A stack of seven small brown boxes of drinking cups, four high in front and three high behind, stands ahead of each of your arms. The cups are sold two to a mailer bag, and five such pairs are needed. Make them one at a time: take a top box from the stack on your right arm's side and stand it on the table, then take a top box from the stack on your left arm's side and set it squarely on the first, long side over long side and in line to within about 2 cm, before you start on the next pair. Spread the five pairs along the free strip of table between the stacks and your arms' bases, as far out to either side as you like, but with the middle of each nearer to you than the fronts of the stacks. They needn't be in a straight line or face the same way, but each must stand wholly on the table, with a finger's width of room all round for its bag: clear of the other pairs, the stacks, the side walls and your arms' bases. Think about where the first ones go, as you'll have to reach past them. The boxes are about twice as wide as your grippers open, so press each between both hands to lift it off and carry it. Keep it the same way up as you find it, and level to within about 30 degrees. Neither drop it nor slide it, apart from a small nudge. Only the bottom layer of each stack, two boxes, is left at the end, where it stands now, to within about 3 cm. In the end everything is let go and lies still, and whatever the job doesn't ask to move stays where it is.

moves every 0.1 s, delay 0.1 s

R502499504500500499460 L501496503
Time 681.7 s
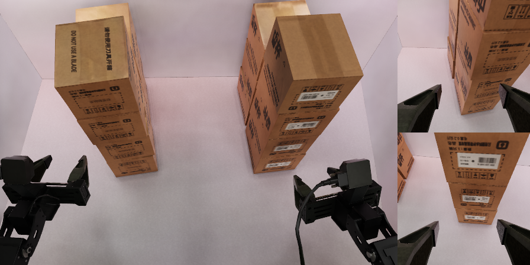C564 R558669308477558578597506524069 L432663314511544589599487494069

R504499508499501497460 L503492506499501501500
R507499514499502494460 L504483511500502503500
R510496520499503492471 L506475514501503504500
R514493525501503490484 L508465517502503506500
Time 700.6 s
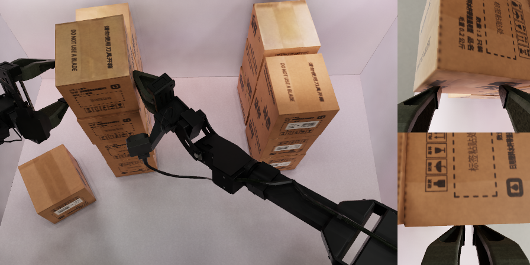C564 R467639350433499574501400499007 L433639345555535576509588453069

R463499463500490499500 L529499492500508499500
R464499463500490499500 L529499492500508500500
R466500464500490499500 L527499492500508500500
R468498466500491500500 L526498493500508499500
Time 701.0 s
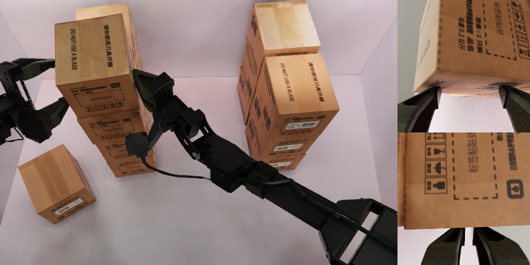C564 R466639351434499575501400499007 L433639345554535577509588453069

R468493465501491500500 L526493492501509499500
R469486464501491500500 L526487493502509500500
R469477463501491500500 L525479492502508500500
R469468461502491501500 L524473491502508500500
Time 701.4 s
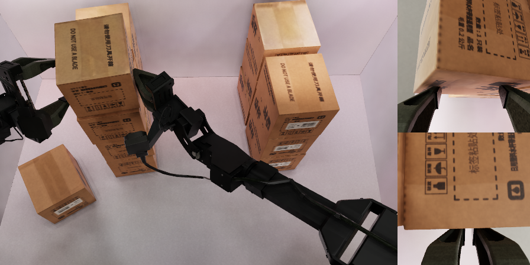C564 R466638351434500575500400500007 L434638345554536576509588453069

R466465458502491502500 L520470488502507500500
R463466455501491502500 L516470486502506501500
R460472452500490502500 L513475485502505501500
R458475451500489502500 L510480484502504501500
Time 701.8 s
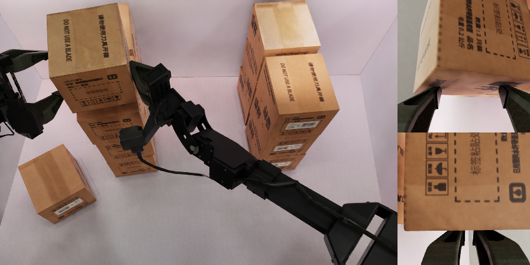C564 R465630350435499576500400499007 L433630343553535577509588453069

R461482454500489502500 L513486488502505501500
R464486457501489502500 L516491491501506501500
R466488458501489501500 L519493494501506500500
R467488459501489501500 L519494494501506500500
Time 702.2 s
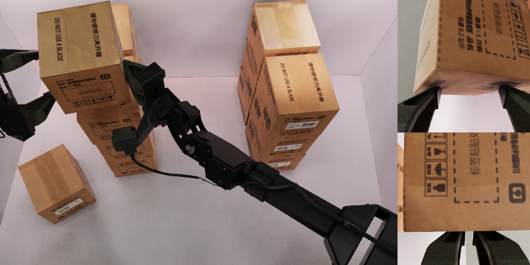C564 R464629348435499576501400499007 L431628341552536578509588453069

R467488459501490501500 L519494494502506500500
R467489459501489501500 L520494494502507500500
R467488459501489501500 L519495495501507500500
R467489459501489501500 L519495495501507500500
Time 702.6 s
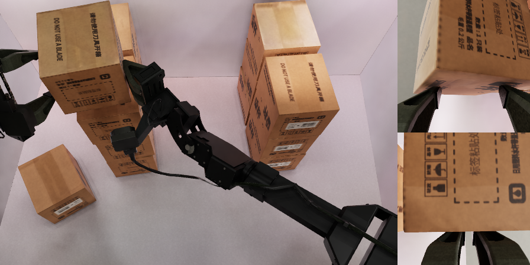C564 R464628348435499576501400499007 L431628341551536578510588453069

R468489459501489501500 L520495495501507500500
R462489456501489501500 L515493491501506500500
R457489452501489501500 L509491487501504500500
R445490444501487500500 L498492478501501501500
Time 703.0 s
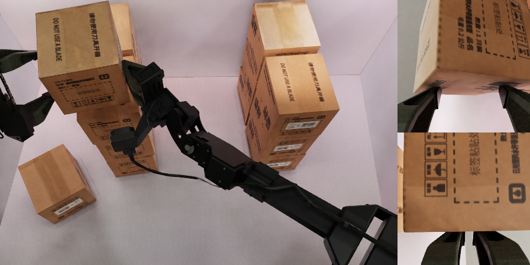C564 R463627347435499576501400499007 L430627340551536578510588453069

R436493439500486500500 L488495472500499501500
R425496431499483500500 L477499466499497501500
R419497426499482501500 L470502462500495501500
R415500421500480501500 L465506460500493501500
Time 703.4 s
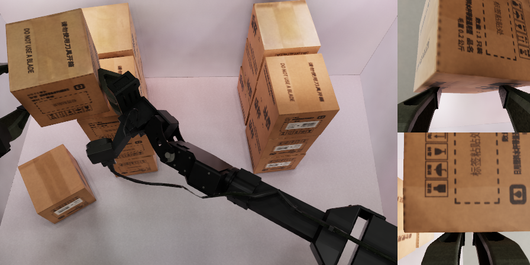C564 R451627340432499573500400499007 L419626331543537582513588454069

R414502418500479501500 L464510460500492501500
R420509421500480501500 L470518465500492501500
R428513424501481501500 L477524471500493501500
R438526429501482501500 L487534479500494501500
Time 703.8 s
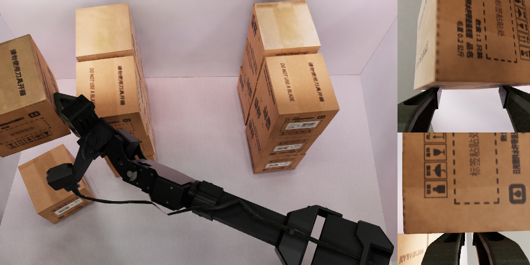C564 R431632329424499565501400500007 L400632316524540589519588456069

R446534433501484500500 L492542484500495501500
R452545436502485500500 L498556491499497499500
R456554437502485499500 L501568496499499498500
R460559439503485499500 L505574499499501498500
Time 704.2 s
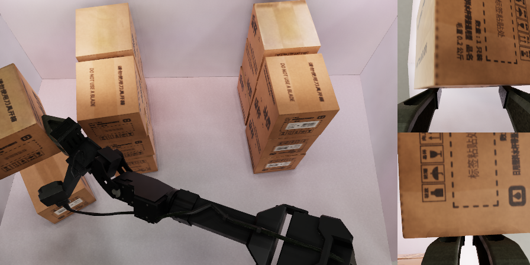C564 R424647327421499562502400501007 L394647311514540590523588457069

R463560441503485499500 L509577500499502498500
R464559441503484500500 L513574499499502497500
R465557442504484500500 L515573499498502497500
R466546443504484501500 L518565499498503497500
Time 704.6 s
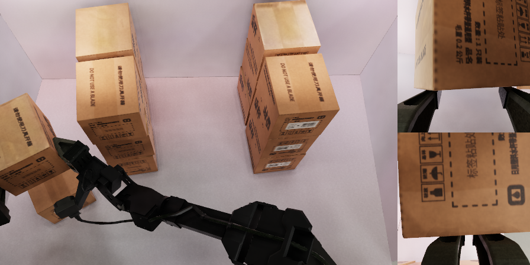C564 R420671327419499558502400501007 L391671310509541591524588458069

R466538441504484501500 L520558499499504497500
R467524442503484501500 L520545499499505497500
R467516442503485502500 L522537499499506497500
R467505442504486502500 L522527500499507497500
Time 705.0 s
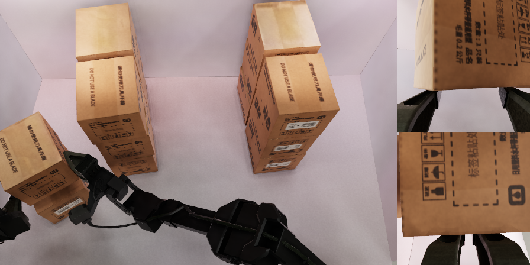C564 R418690327416500554501400501007 L390690309506541591526587459069

R468498441504487502500 L523521500500507497500
R468491442503488502500 L523513500500508497500
R469487442503488502500 L523507500500508498500
R469483442503488503500 L523504501500508498500
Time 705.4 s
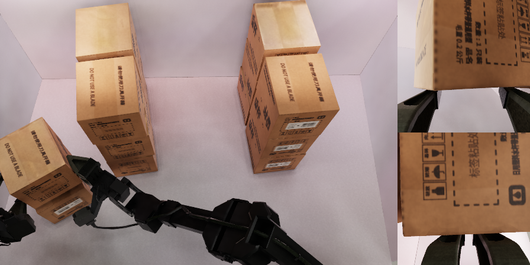C564 R418694328416500554500400500007 L390695309505542591527587459069

R469484442503488502500 L523504501500508498500
R469483442502488502500 L523504500500508498500
R469483441502488502500 L523504500500509499500
R469482442503488502500 L523504501500509499500
R469483441503488502500 L523504501500509498500
R468490437503489503500 L523510498500510499500
R468497434504490503500 L523516496501511500500
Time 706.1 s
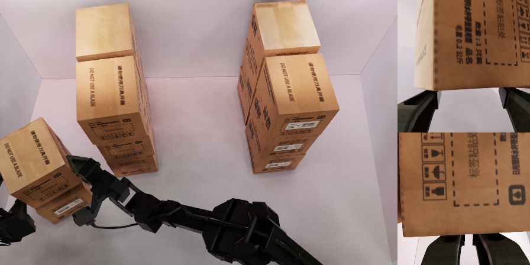C564 R418694328416499554501400500007 L390695309505541591527587459069

R466497432504489504500 L523517495501511500500
R466495434503489503500 L523515496501509499500
R467490436503488503500 L524510498501508498500
R468486437503488503500 L525506499500508498500
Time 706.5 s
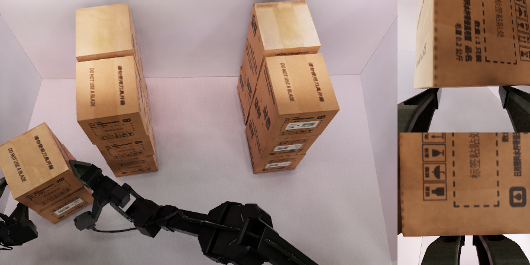C564 R418699327417498556502400499007 L390699308507540591524588459069

R484485463502492502500 L513504496499505498500
R501485491501497502500 L501502494499503499500
R506484494501497502500 L496502492
R510483498 L493502491500502499500
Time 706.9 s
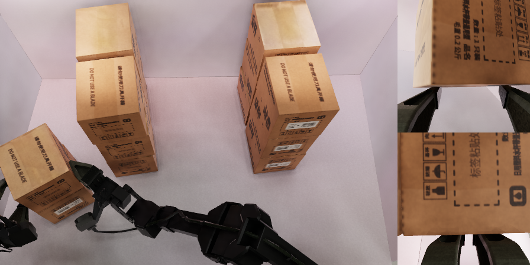C564 R418699326416497555502400498007 L390700307508540591524588459069

R512480499499498502500 L492496492501500502500
R513477500498498502500 L494490494501499504500
R520471500496497501500 L497483494501499506500
R525470497495495500500 L496479493502499507500
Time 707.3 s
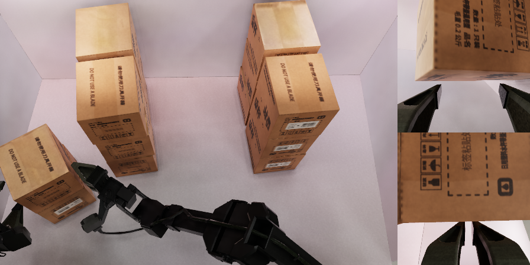C564 R423697324414498551502400500007 L387697305507540591521589459069

R535464495492494499500 L495473492502499509500
R543461494491493499500 L494468492503498509500
R553457493490493499500 L495462493503499510500
R559456493489493499500 L496458495503501510500
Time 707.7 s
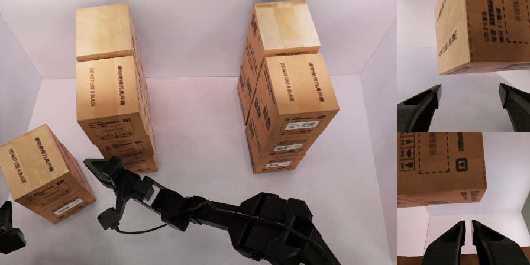C564 R436686323410505544500401512007 L385686303501538593513592463069

R564456494489494499500 L501457499502503508500
R566458495490496499500 L505457502502505507500
R567461497490498499500 L514461507501507505500
R567464498491499499500 L520464511501509503500
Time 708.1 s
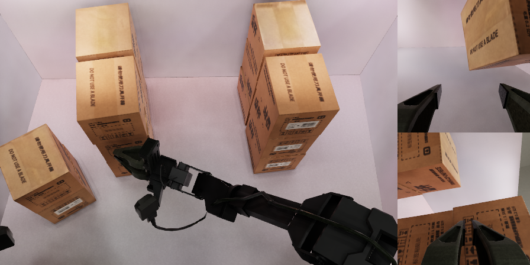C564 R458671323408511538500403526007 L386671303501535594505593465069

R567466501492500500500 L529469515501511501500
R566469503493501500500 L535474517501511500500
R565471505493502500500 L543480519501513498500
R565474506493503500500 L548484520502515496500
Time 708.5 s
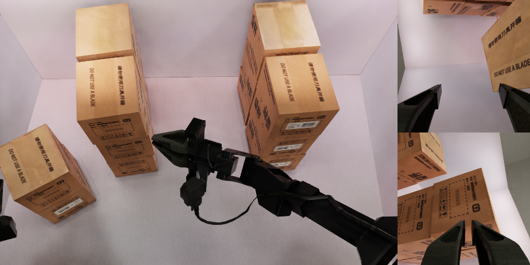C564 R478659325408512537501406535007 L397662309512534593501594466069

R565475508494504500500 L554488520502516494500
R564478510493505499500 L558491519501517493500
R563479513493505498500 L562494518500517493500
R563481515493506496500 L563496517500517492500
